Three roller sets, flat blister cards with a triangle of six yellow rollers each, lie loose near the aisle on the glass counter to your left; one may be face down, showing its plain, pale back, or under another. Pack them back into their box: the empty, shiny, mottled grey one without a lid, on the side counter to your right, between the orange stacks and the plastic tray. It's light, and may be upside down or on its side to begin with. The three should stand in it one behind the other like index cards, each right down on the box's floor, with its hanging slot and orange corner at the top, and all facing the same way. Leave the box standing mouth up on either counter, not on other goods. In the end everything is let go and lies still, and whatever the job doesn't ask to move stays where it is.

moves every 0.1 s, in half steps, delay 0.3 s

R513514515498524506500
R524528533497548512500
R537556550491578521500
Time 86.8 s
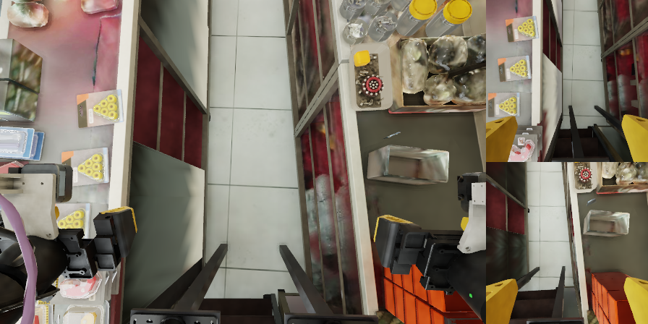C583 R558597243501588547600500497093 L443599246503588547600498498093

R548578561486598525500
R554582569488612525500
R557578575491618523500
R557580571491624517500
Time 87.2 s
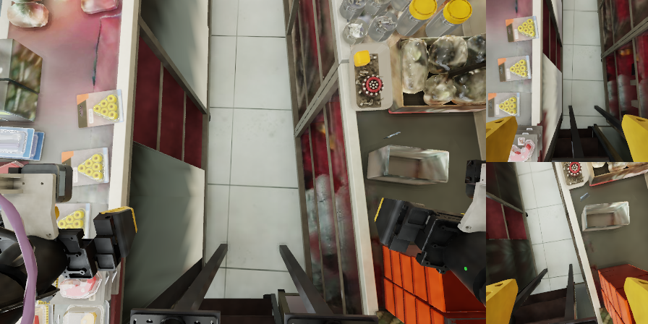C583 R562603246505591541597506475093 L443599246503588547600498498093

R554580567493626512500
R556578561492628502500
R553580553490628497500
R554580561494618492500
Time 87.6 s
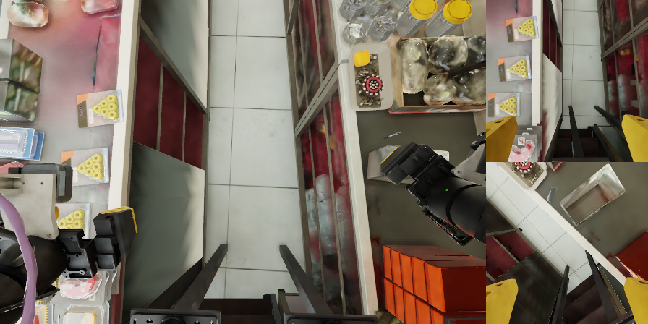C583 R569620256513596523567509427093 L443599246503588547600498498093

R552584565497608488500
R541582550497578488500
R532576534497552490500
R521552509496530492500
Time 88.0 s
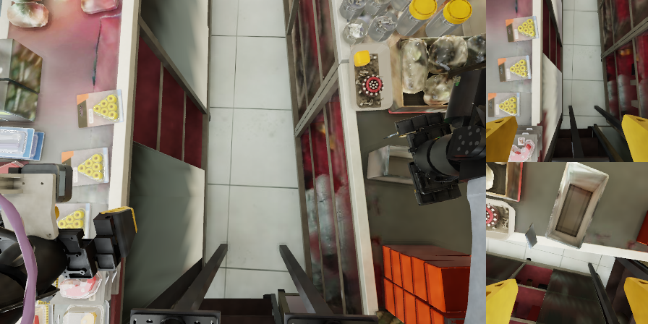C583 R577635268522597507515503401093 L443599246503588547600498498093

R516532497496518492500
R511516489496510494500
R509514485494506494500
R507510484492504497500
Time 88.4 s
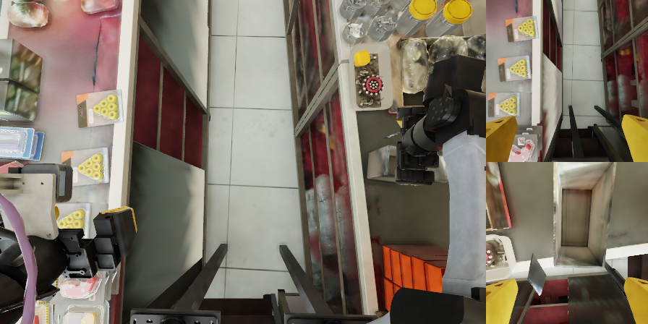C583 R580647273525597499490502401093 L443599246503588547600498498093

R505506484492504497500
R505504484492504497500
R503504484492504497500
R505504484492502497500
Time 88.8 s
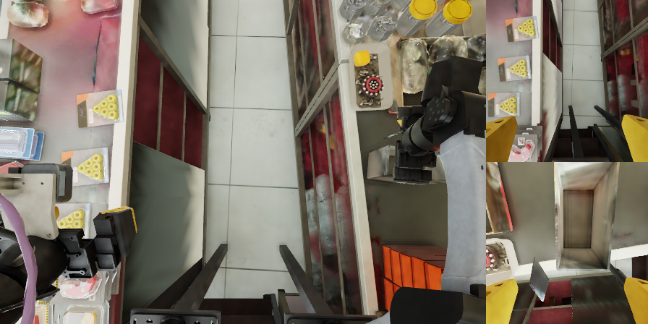C583 R580649274525597500488503401093 L443599246503588547600498498093

R505504484492502497500
R505504484492502497500
R503504484490502497500
R503504484490502497500
R505504484490502497500
R505504484490502497500
R505504484490502497500
R505504484490502497500
R505504484490502497500
R503504484492502497500
R501504486492502499500
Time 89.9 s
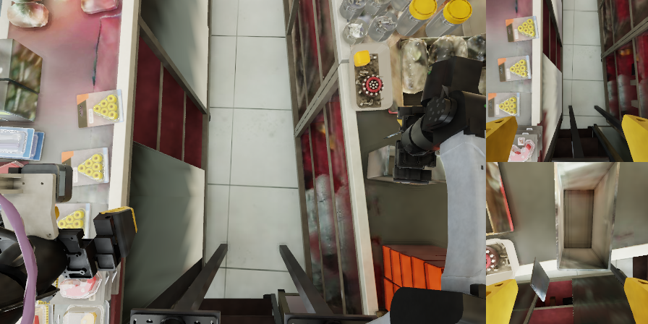C583 R580649274526597500488503401093 L443599246503588547600498498093

R499502488494502498500
R499502488
R499502490
R499502490
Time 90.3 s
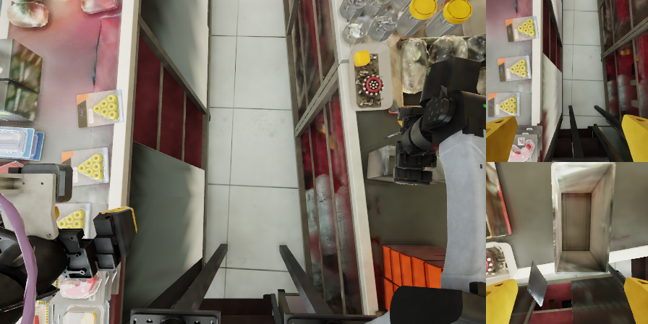C583 R581649273527596498487502401093 L443599246503588547600498498093

R499502490
R499502490
R499502490
R498502492
R498502494
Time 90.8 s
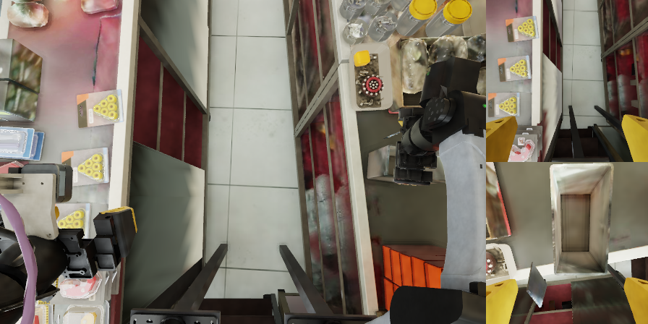C583 R581649273528596498487502401093 L443599246503588547600498498093

R498500496
hold
R510498501504496500500 L483516515499516512493
R519496509508492500500 L464534530495532522493
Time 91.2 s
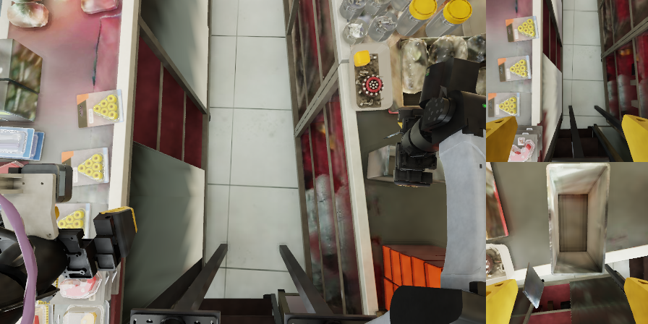C583 R581649272528596497486500401093 L443599246503588547600498498093

R532514504508492501500 L433570546484548533500
R546530499510492503500 L405598556472556540500
R548554495508494505500 L392608561468566540500
R540566501508496505500 L390606561468572538500
R523564513510494505500 L393606555466578530500
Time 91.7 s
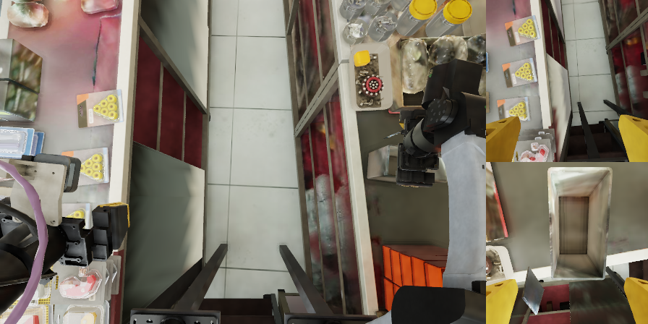C583 R584651272528596496488500401093 L438606249502591542599505485087

R509566517510494505500 L397604551463582524500
R501564514506494506500 L399602546463582514500
R497556510504494506500 L404606538460582504500
R499538510506496506500 L409606544468570502500
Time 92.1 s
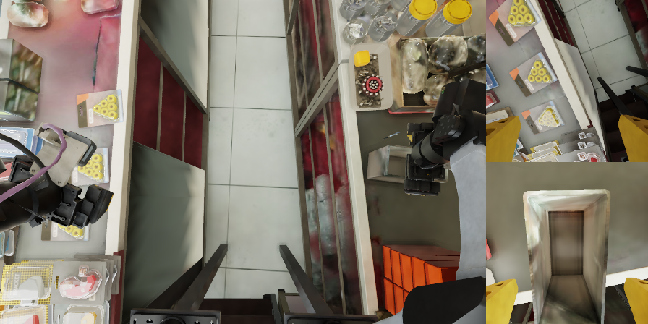C583 R591660268527596495486499401093 L421626257499598521588511454087

R497524510506496506500 L417604547476558501500
R499514510506496506500 L449592523482538497500
R497512508506496506500 L474578506486524497500
R497512508504496506465 L493548490490514495500
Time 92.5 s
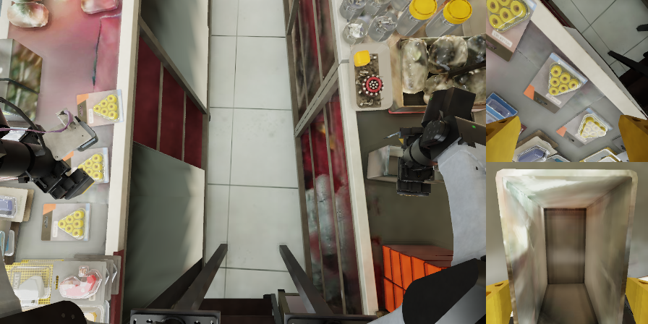C583 R591667268527596494487498401093 L404645268499600506567505426087

R494512506504496506465 L501532486492508495500
R500510504504498504482 L505526482490506495500
R504510502502500500487 L505524480490504495500
R504510502502500500487 L505520482490504495500
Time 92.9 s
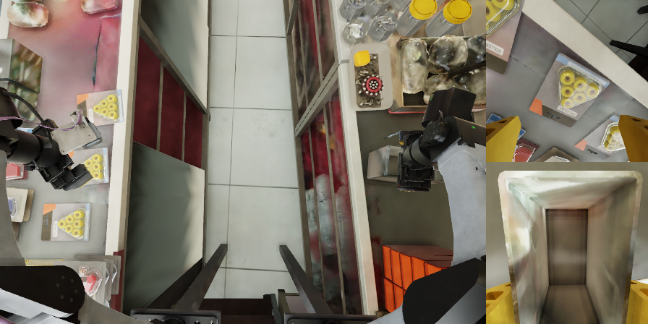C583 R591667268527596495487498401074 L399655271500600501558501419087

R504510502502500500487 L505518482492502495500
R504510502 L505518482492502495500
R504510502 L505516482492502495500
R504510502 L505514482492502495500
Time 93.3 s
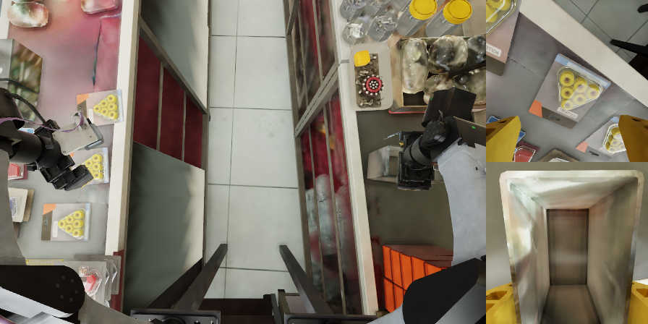C583 R591667268527596495487498401072 L399656271500600501557501418087

R504510502 L503512484492502495500
R504510502 L505512482492502495500
R504510502 L505512482492502495500
R504510502 L505512482492502495500
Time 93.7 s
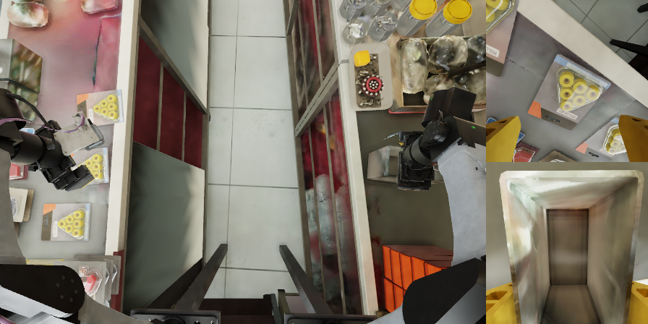C583 R591667268527596495487498401072 L399657271500600501557501418087

R504510502 L505512482492502495500
R504510502 L505512482492502495500
R504510502 L503510484492502495500
R504510502 L503508486492502495500
R504510502 L505508488492502495500
R504510502 L507506490494500494500
R504510502 L505502492494500496500
R504510502 L505500492
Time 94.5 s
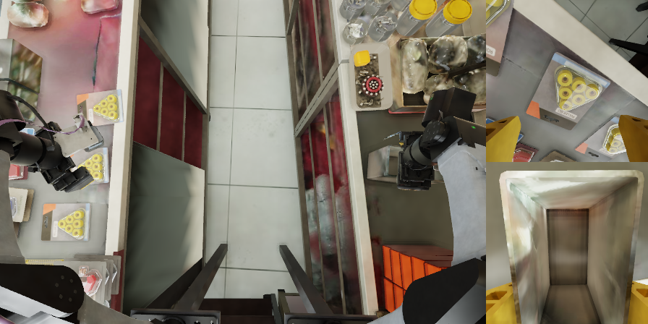C583 R591667268527596495487498401072 L399658270500600500557500418087

R504510502 L505500492
R504510502 L505500492
R504510502 L505500492
R504510502 L505500492
R504510502 L506500494
R504510502
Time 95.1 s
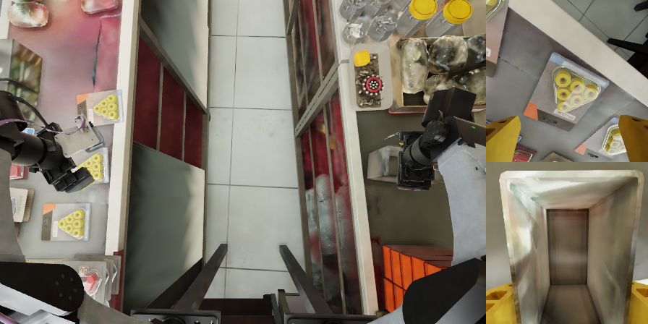C583 R591667268527596495487498401072 L399658269501600499557499418087

R504510502
R504510502 L500496504
R504510502 L498496504
R504510502 L498496504
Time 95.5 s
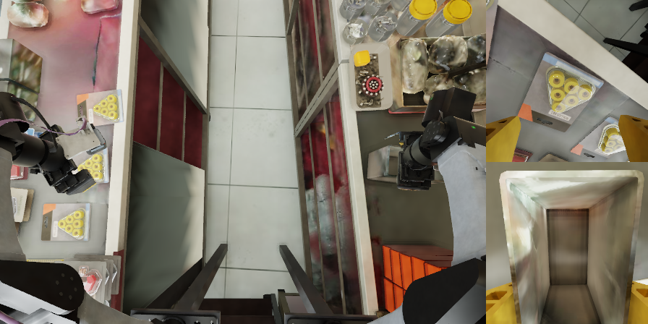C583 R591667268527596495487498401072 L400659268502600496557496418087

R504510502
R504510502 L500498502
R502490500
R500472496498500500490 L500500500
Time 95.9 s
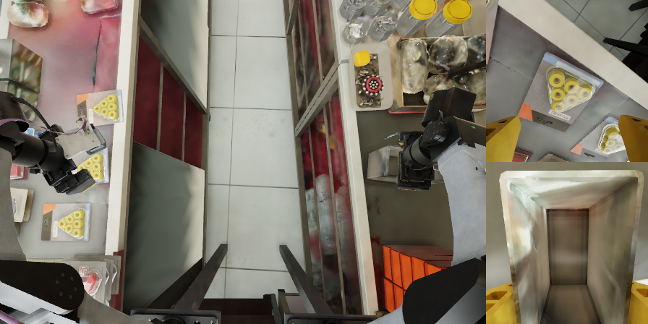C583 R591667268527596495487498401072 L400659268502600496557496418087

R500456496498494504490 L495502508506500504500
R500440498498488506490 L487504519514500507500
R496438492499466510490 L489528513512500505500
R489440487497444514490 L490550507512500505500
R487440491503420514490 L492558500508500501500
R490430499513402513490 L492560502508500501500
R490432499519390511490 L491542511510500501500
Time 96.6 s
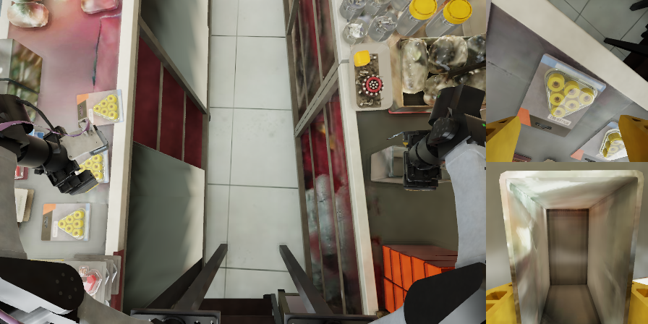C583 R592665267526596494494495400072 L400663268502600496557495418087

R490440505524384506490 L495540510508500501500
R488452507524380500490 L499530510506500500500
R487460509526376498490 L500522508
R489470515528384494490 L500516508
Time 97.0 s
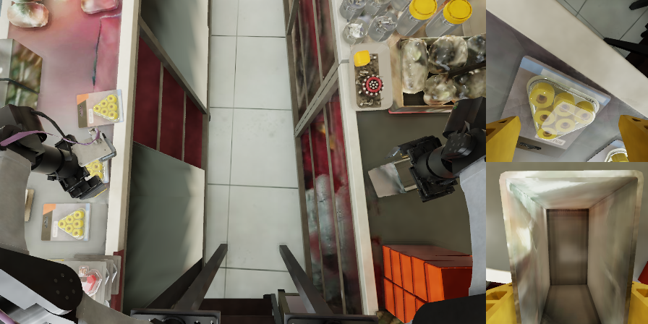C583 R592661263518598500535494407072 L399671265503600496557495418087

R493476520531392490490 L500512506
R496488526529418490490 L500510506504500500463
R498498530528442492490 L502510506504500500463
R498498536528464494490 L500512504504500500480
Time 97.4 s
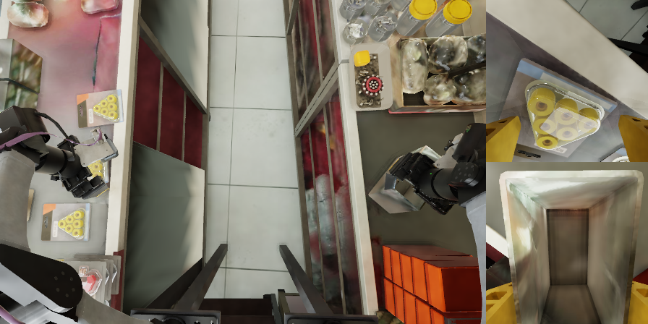C583 R591663257511599509578497437072 L399673266503600496557495418087

R496502534524476497490 L500514502502500500490
R492504529520484501490 L500514502502500500490
R489506523514488503490 L500514502502500500490
R487504519512490503490 L500514502
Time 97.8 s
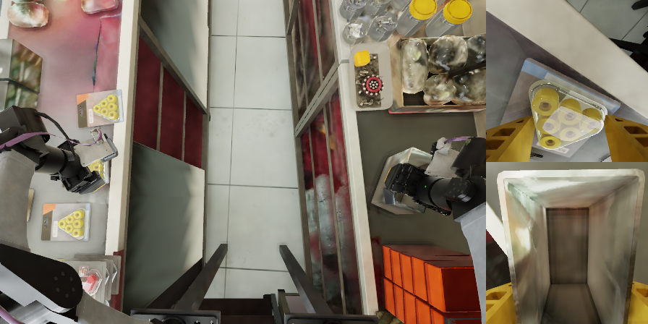C583 R592666257510598517591498458072 L399673266502600496557496418060

R487504517510492505490 L500514502
R487502515508492505490 L500514502
R487502513508492505490 L500514502
R487502513508494505490 L500514502
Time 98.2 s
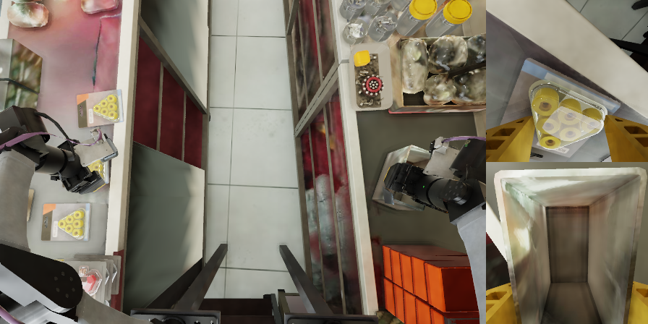C583 R592667259511597520592498461072 L399673266502600496557496418060

R487502513508494505490 L500514502
R487502513508492505490 L500514502
R487502513508492505490 L500512502
R487502513508492505490 L500514502
R487502513508494505490 L500514502
R487502513508494505490 L500514502
R492502506504496502521 L504490494498500498490
R500500500500500500521 L509468485494500496490
R500496498498500500516 L513436481492498495490
R500490500 L515404477492496493490
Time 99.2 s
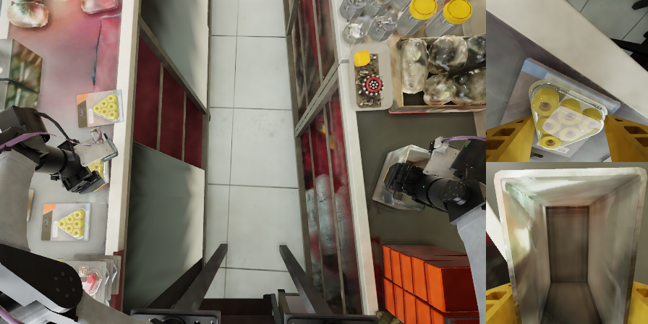C583 R592667259511597521592498461074 L399673266502600497557496418060

R496476496498500502500 L526378504505476492490
R492462493498500504500 L540364528519454491490
R489436487496500504500 L584382535527424482490
R489410489 L623396540532404474490
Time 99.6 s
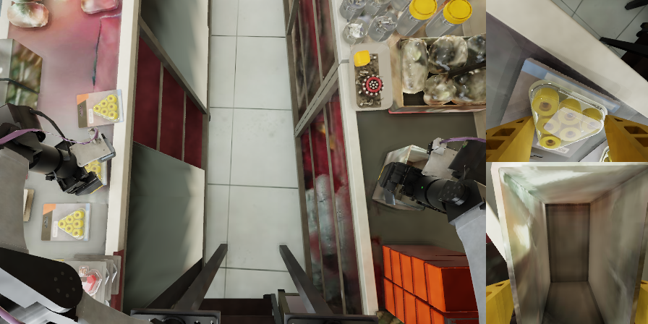C583 R592668258510597520592498461092 L400668265504600493557492419060

R482376499510502501500 L665410536528392460490
R470352504520502501500 L681424537523386450490
R434354504534500506466 L679430541515384445490
R402370498543500513466 L673428539508382439490
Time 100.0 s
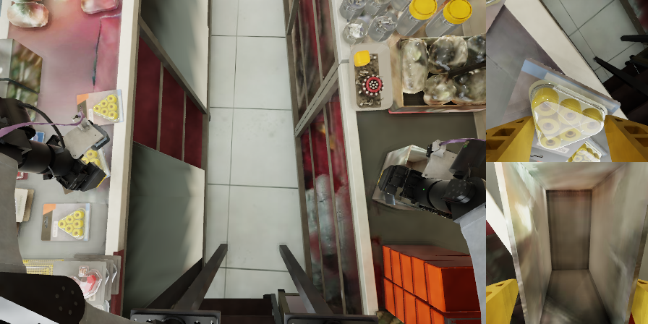C583 R590665255507599514592499462092 L410658267511599501580492441060

R363388495550494523482 L671424541500384436490
R343400492554490529500 L675422539492386430490
R339404492552488535500 L675420539481392427490
R342398498555486539500 L677420537473398424490
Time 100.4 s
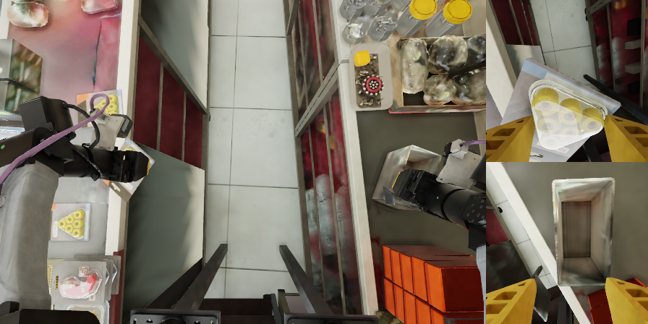C583 R583648254508596527592503461059 L437654269529595511595472489060

R346394504555484541500 L676426533461404424490
R346394502553482545500 L674432529451408423490
R344392498549480547500 L674420531443416423490
R344390498547478549500 L673410535439422424490
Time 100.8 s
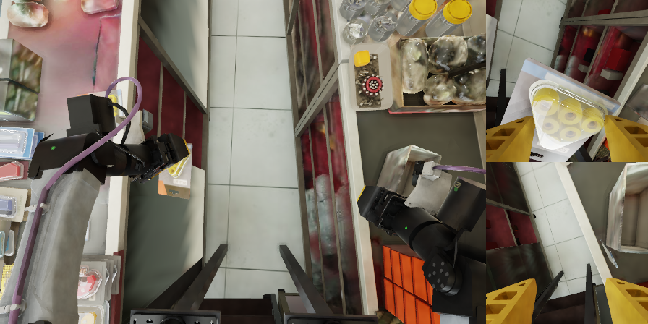C583 R560637250493589545593523470059 L462650272548587516577450541060

R354396503545476545500 L672412533431432428490
R364402506543476541500 L670418533426440431490
R391432523534480532500 L650432529434458442490
R412456534528486524500 L628444520445472453490
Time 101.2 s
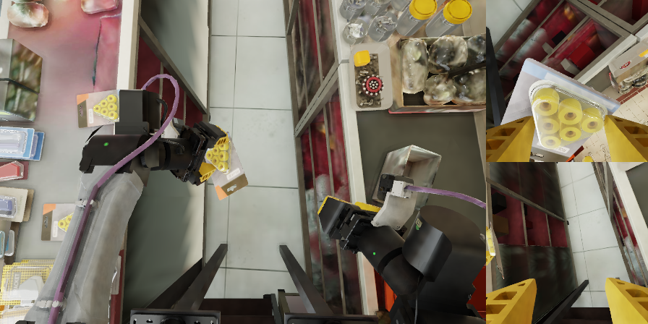C583 R537626248472576558589544486059 L486645274565575514537453580060

R438478536521490517500 L585448517468484466490
R452492533515492513500 L555448517484490475490
R469486524513496509500 L533448514497496480490
R479472519515498509500 L527452514503498484490
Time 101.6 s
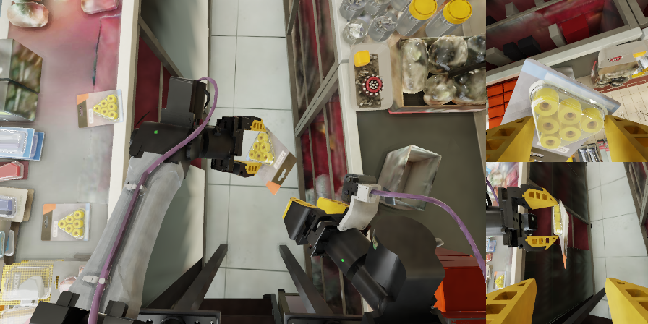C583 R522623249458567561584554498059 L506642276577564506510478597060

R483462515518498507500 L520460507505500488490
R487462513518498507500 L512466501503500492490
R487464511516498505500 L512468501505502492490
R489466511516498505500 L514466501505502492490
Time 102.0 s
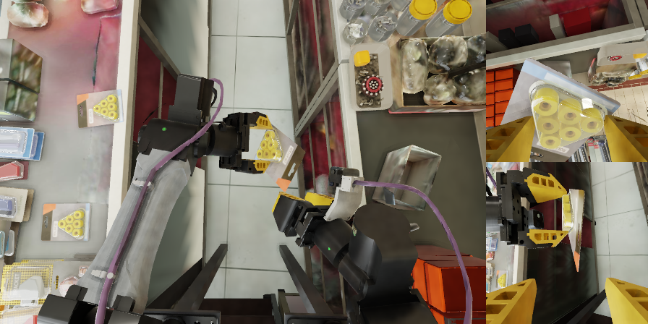C583 R519626251456567559583556498059 L509641277579562506505485599060

R489466511516498505500 L514466501505502492490
R489466511516498505500 L514466501505502492490
R489466511516498505500 L514466501505502492490
R489466509514498505500 L514466501505502492490
R489466509514498505500 L514468501505502492490
R489466509514498505500 L512468501505502492490
R489466509514498505500 L512470503506502494490
R489466509514498505500 L510472503506502494490
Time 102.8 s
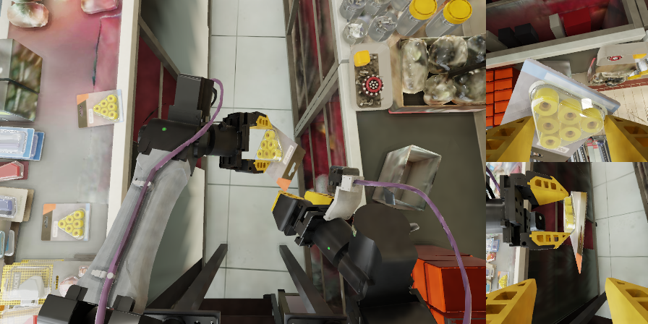C583 R518626252455566560582557499059 L509641277579561506504485599060

R491468509514498505500 L510472503506502496490
R492472506512498503500 L510474501506502496490
R496476504510498503500 L510474501506502496490
R496478500508498501500 L510476501506502496490
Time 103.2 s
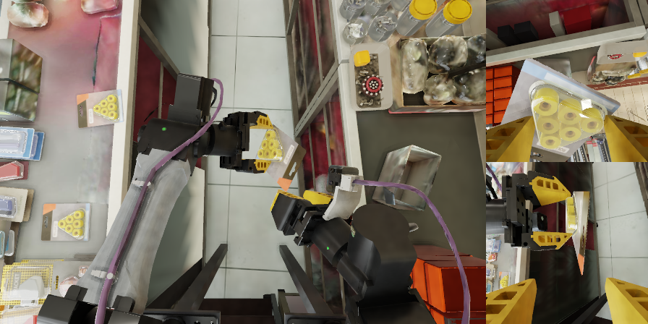C583 R518625252455565561582557499059 L509640277580560505504485599060

R496480500508498501500 L508476501506502496490
R496480500508498501500 L510476501506502496490
R498480500508498501500 L510476501506502496490
R498480500508498501500 L510476501506502496490
